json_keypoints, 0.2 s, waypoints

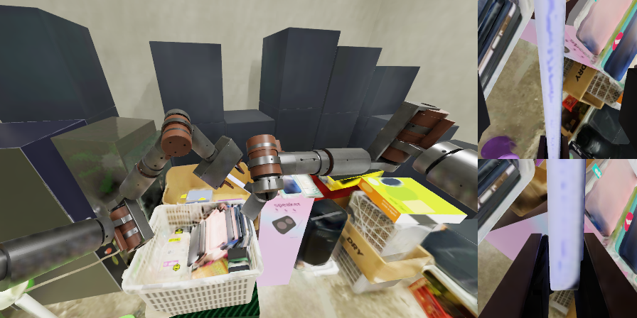R 572 -72 1033, 70 -7 -71, 55 -58 60, 9. L 616 11 1079, 37 -45 -81, 57 -59 58, 56. Base. Camera 147 -1 1416, 87 0 -49, 0 -100 0
{"right": {"points": [488.2, -63.9, 1118.8, 564.1, -63.7, 1024.6, 580.3, -80.8, 1042.3]}, "left": {"points": [571.9, 65.4, 1176.6, 637.4, -10.9, 1100.8, 594.2, 33.7, 1056.8]}, "base": [0.0, 0.0, 0.000]}

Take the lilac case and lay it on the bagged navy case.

{"right": {"points": [488.3, -64.0, 1118.9, 565.9, -65.7, 1026.7, 578.4, -78.8, 1040.2]}, "left": {"points": [573.5, 64.4, 1172.9, 636.6, -10.8, 1095.6, 597.2, 29.3, 1055.4]}, "base": [0.0, 0.0, 0.001]}
